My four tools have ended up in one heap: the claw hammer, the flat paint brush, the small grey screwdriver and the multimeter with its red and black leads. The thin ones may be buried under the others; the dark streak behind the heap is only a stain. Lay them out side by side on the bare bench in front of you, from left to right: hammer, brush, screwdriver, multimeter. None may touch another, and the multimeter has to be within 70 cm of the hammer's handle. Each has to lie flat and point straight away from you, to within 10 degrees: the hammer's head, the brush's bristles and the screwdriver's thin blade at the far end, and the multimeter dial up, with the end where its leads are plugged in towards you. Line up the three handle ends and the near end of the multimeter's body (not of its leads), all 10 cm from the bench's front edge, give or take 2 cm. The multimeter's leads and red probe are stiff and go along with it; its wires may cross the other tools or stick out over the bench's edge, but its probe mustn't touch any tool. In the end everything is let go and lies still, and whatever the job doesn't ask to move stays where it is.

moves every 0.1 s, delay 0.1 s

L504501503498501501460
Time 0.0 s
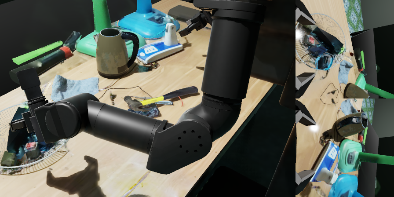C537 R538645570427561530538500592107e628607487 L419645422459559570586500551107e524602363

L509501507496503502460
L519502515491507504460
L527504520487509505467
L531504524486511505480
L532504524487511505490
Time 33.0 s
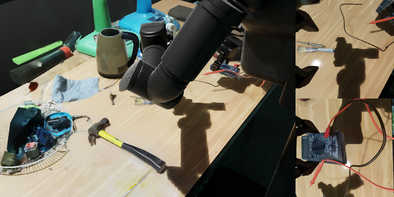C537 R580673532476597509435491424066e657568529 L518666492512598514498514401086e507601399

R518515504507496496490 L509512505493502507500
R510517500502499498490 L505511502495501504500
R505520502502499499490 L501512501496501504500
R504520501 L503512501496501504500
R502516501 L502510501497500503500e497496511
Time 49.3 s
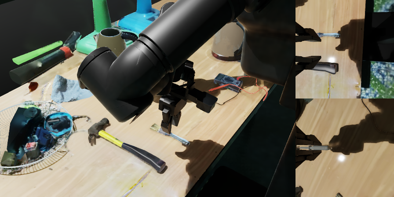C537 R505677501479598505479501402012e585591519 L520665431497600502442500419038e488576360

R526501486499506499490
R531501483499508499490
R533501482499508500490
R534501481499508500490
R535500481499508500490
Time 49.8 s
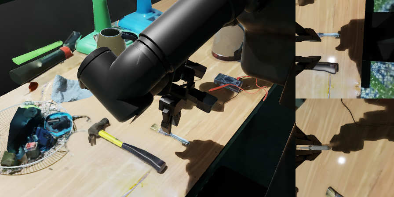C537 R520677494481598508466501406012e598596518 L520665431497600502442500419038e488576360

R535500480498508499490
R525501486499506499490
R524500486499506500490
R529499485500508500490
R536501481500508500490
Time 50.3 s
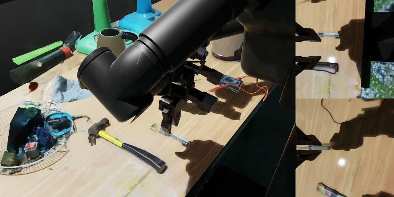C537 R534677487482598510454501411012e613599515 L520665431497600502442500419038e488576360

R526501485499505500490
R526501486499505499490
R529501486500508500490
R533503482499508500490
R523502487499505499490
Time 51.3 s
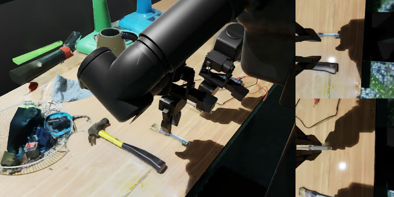C537 R553682477483598513439500420012e631601508 L520665431497600502442500419038e488576360

R506509497
R502508499
R501508499
R500508499
R500508500
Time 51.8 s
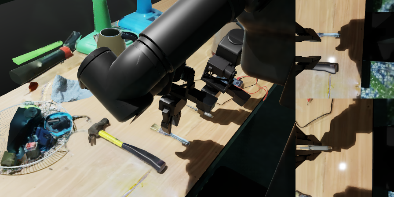C537 R554687476484598513439500421012e632601507 L520665431497600502442500419038e488576360

R500506500
R500502500
hold
hold
hold
R499500500500500500522
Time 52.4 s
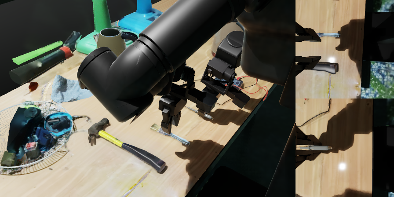C537 R555688476484598513439500421012e631601507 L520665431497600502442500419038e488576360

R499500500500500500522
R500495500500500500518
R501490500500500500505
R500479500
R500470500
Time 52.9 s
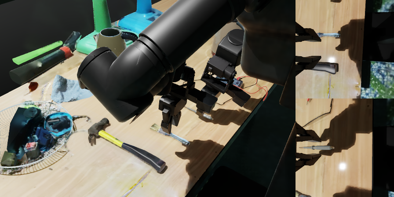C537 R555683476484598513439501421032e632601508 L520665431497600502442500419038e488576360

R499466500
R500466499
R500475500
R500483500
R501492500
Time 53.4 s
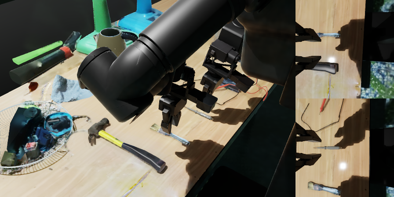C537 R554670476484598513439500421032e634599510 L520665431497600502442500419038e488576360

R500497500
hold
hold
hold
hold
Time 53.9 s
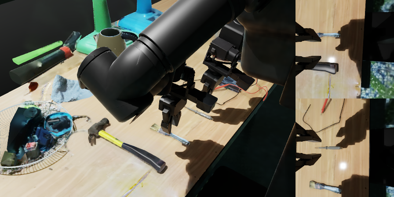C537 R554669476483598513439500421032e634599510 L520665431497600502442500419038e488576360

hold
hold
hold
hold
hold
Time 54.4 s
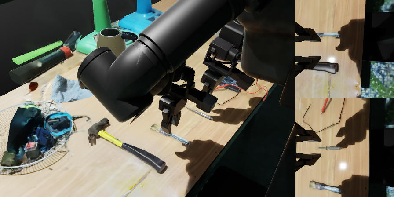C537 R554669476483598513439500421032e634599510 L520665431497600502442500419038e488576360

hold
hold
hold
hold
hold
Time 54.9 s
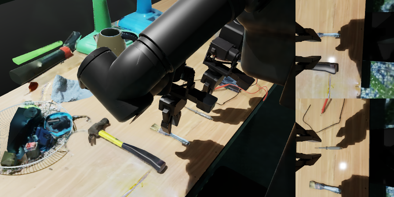C537 R554669476483598513439500421032e634599510 L520665431497600502442500419038e488576360

done
